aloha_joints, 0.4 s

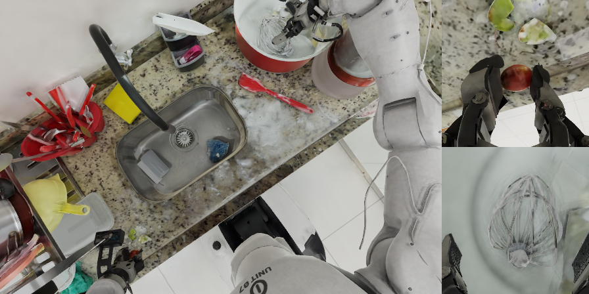R joints -12 -41 42 -42 -11 -41 74, 587 -446 281, 42 41 -81, 49 -85 -17, 119. L joints 78 0 -69 -136 6 20 -69, 265 310 232, 11 -5 -99, -43 -90 0, 26. Camera 355 -72 937, 5 -3 -100, -56 -83 0
[1.354, 0.004, -1.210, -2.366, 0.098, 0.345, -1.202, 0.22, -0.211, -0.707, 0.738, -0.732, -0.191, -0.714, 1.284, 0.99]

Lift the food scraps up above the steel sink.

[1.353, 0.004, -1.210, -2.368, 0.098, 0.347, -1.202, 0.19, -0.134, -0.679, 0.632, -0.748, -0.111, -0.689, 1.298, 1.00]
